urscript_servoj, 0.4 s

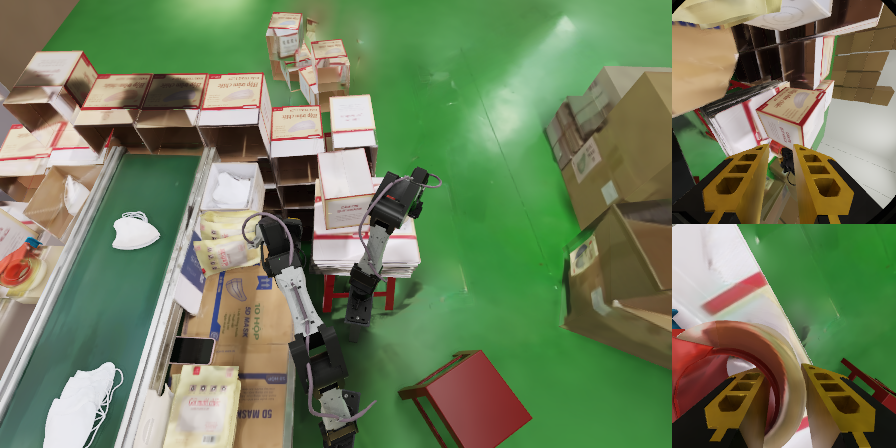R joints -110 107 56 -20 0 -3, -126 -558 1, -11 -31 -94, -96 29 1, 28. L joints -58 110 93 -24 22 -71, 229 -287 215, 6 -80 -60, 1 -60 80, 23. Camera 10 219 1135, 9 -51 -86, -98 -18 0
servoj([-1.9147, 1.8655, 0.9839, -0.3540, 0.0068, -0.0544]) # right
rq_move(179) # right
servoj([-1.0157, 1.9150, 1.6272, -0.4187, 0.3856, -1.2331]) # left
rq_move(192) # left

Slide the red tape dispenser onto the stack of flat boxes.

servoj([-1.9009, 1.8598, 0.9746, -0.3264, -0.0004, -0.0301]) # right
rq_move(197) # right
servoj([-1.0228, 1.9241, 1.6552, -0.4099, 0.4077, -1.2440]) # left
